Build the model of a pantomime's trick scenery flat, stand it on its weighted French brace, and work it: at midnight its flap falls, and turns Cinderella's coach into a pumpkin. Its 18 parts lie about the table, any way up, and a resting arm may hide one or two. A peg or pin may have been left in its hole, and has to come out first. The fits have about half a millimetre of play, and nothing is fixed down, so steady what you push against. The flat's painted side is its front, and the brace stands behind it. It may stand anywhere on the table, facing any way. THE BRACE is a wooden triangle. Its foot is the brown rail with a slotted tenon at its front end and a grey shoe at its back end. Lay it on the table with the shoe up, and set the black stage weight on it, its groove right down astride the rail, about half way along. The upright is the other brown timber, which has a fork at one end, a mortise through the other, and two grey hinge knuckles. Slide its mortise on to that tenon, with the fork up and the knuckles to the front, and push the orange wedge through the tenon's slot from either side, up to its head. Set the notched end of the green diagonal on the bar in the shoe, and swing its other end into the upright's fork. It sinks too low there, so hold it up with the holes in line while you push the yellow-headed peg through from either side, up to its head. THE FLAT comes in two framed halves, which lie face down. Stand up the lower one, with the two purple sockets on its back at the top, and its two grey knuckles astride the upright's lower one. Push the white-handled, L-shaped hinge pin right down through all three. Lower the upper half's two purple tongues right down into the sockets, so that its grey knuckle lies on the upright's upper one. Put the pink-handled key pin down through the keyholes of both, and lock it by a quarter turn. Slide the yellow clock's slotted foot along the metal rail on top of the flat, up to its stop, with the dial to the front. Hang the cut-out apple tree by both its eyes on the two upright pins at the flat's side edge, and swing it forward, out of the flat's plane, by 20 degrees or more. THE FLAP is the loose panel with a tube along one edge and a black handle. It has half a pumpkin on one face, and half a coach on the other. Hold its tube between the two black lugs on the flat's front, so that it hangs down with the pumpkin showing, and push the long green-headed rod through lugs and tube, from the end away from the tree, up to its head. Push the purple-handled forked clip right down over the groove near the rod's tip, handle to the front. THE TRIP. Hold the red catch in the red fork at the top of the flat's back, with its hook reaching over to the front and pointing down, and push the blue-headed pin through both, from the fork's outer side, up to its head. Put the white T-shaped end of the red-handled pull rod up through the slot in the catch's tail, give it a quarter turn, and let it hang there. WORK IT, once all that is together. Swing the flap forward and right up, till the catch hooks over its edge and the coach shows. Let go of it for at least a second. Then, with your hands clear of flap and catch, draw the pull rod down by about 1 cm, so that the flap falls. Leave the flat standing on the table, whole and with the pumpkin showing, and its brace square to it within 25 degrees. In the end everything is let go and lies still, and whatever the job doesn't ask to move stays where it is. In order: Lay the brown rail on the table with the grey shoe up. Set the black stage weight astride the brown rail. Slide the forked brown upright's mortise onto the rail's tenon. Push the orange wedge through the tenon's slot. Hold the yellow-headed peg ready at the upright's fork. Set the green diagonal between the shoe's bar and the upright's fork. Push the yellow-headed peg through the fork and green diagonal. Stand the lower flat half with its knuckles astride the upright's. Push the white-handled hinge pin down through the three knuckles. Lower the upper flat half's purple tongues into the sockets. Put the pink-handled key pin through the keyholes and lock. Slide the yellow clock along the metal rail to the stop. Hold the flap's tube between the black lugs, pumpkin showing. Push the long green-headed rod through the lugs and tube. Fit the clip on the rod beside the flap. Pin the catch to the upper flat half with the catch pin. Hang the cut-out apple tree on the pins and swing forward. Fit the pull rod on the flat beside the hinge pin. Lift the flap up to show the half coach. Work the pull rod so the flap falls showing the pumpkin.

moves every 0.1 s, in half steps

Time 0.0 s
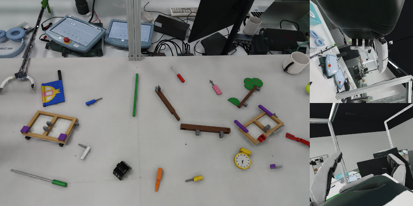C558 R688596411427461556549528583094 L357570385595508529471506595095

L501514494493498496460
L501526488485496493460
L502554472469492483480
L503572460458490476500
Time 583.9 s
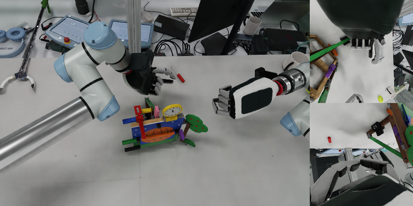C558 R558655353431559541435474428000 L523655379599515501485598513024

R473594547428516455500 L467514491496504483500
R462594524428514455500 L478508497498502491500
R457596509428514455500 L484506500499502494500
R450594487428514455500 L491502502
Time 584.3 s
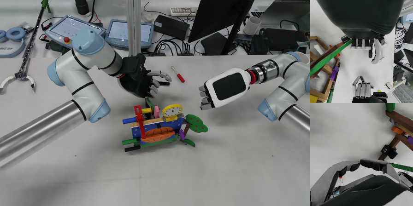C558 R552672357455589512420467450000 L520656378600508498492599512024

R449592474428516455500 L493502503
R444582458430514455500 L493502505
R444574450432514458500 L493502505
R443558444439512462500 L495500505
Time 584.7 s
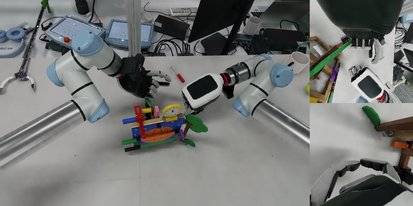C558 R543685352478595478409472470000 L520656378600508498493599512024

R445550442445510463500 L495500503
R452534448456508469500 L498500502
R459526454463506473500
R473514467475506482500
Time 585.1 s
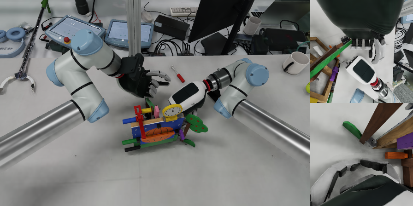C558 R534693342496586449403485483000 L519657378600508498493599512024

R479510477482504488500
R491506488493502496500
R493502494
R497502497
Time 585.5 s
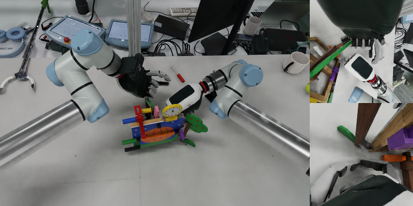C558 R533694340498583444402488486000 L519656378600508498493599512024

R498502498
R498502498
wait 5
R490500498
R479502495
R468502495
R466500496
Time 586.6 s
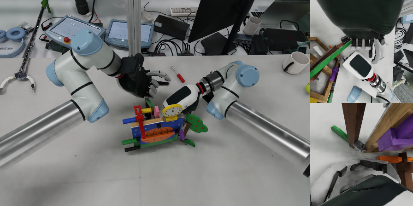C558 R529694338498583444402488485000 L519656378600508498493599512024

R472500498
R480500498
R486500499
R488498499
